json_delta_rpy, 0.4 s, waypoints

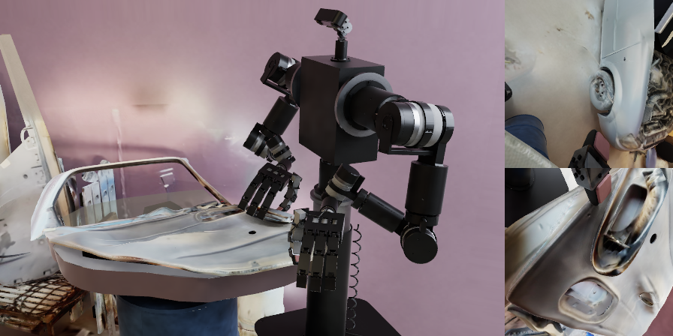R 270 20 175, -10 83 -54, 99 11 -2, 117, tips -38 84 168, 68 210 227, 66 239 202, 64 257 170. L 349 481 208, 93 1 -36, 12 -95 28, 122, tips -34 -91 164, 69 -223 214, 64 -250 188, 61 -267 155. Camera 949 1674 999, -32 -88 -34, -94 34 0

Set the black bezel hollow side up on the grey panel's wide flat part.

{"right": {"rotation": {"roll": -0.1, "pitch": 0.1, "yaw": -0.1}, "grip": 0.66, "thumb": {"thumb_x": 2.5, "thumb_y": 3.5, "thumb_z": -4.8}, "index": {"index_x": -61.9, "index_y": -34.4, "index_z": -28.3}, "middle": {"middle_x": -71.2, "middle_y": -40.4, "middle_z": -29.5}, "ring": {"ring_x": -73.0, "ring_y": -44.8, "ring_z": -29.4}}, "left": {"thumb": {"thumb_x": -0.2, "thumb_y": 0.0, "thumb_z": -0.3}, "index": {"index_x": -0.2, "index_y": 0.1, "index_z": 0.0}, "middle": {"middle_x": -0.3, "middle_y": 0.1, "middle_z": 0.0}, "ring": {"ring_x": -0.7, "ring_y": 0.2, "ring_z": 0.0}}}
